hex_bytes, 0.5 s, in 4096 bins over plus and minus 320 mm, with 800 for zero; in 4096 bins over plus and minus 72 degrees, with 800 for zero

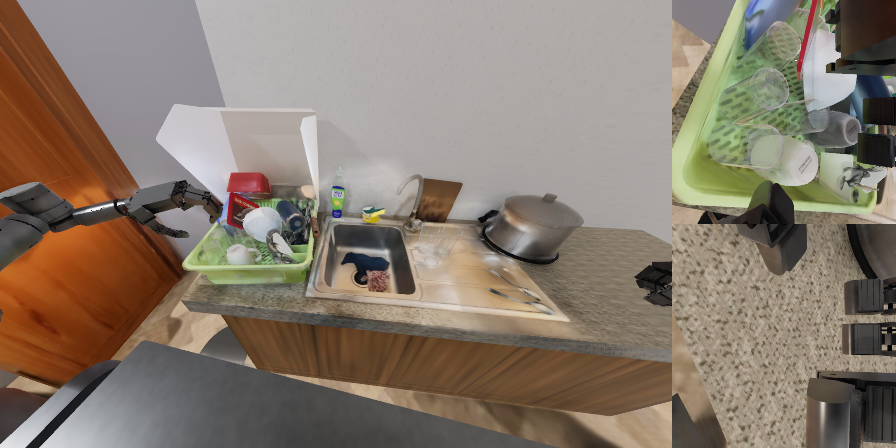R 913 479 322, -22 94 28, -83 -3 -55, 39, tips -59 -67 136, -68 -113 134, -44 -130 133, -6 -90 64. L -433 347 479, 27 96 -2, 68 -18 71, 68, tips -58 74 135, -70 147 128, -49 176 130, -11 105 32. Base. Head 11 36. Camera 600, 0 58 81, 100 0 0

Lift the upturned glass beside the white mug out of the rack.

800800800800800800ABB80080080080080080080080080080080080084C7E78C77F780580D78F8008008008008008008008008008008008008007FF802813801
